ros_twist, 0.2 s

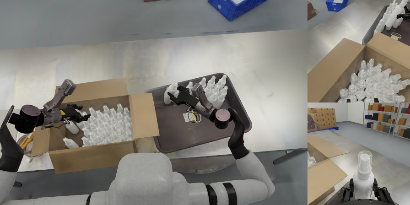R 471 -140 261, 69 71 -17, 72 -69 4, 38. L 382 260 303, 40 -49 -77, -76 -65 2, 50. Camera -39 -18 1206, 44 -3 -90, -8 -100 -1

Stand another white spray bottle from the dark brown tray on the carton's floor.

right_twist: {linear: {x: 0.072, y: 0.220, z: 0.166}, angular: {x: -0.07, y: -0.08, z: 0.25}}
right_gripper: {position: 0.000}
left_twist: {linear: {x: -0.005, y: -0.065, z: 0.044}, angular: {x: 0.32, y: 0.26, z: -0.05}}
left_gripper: {position: 0.051}
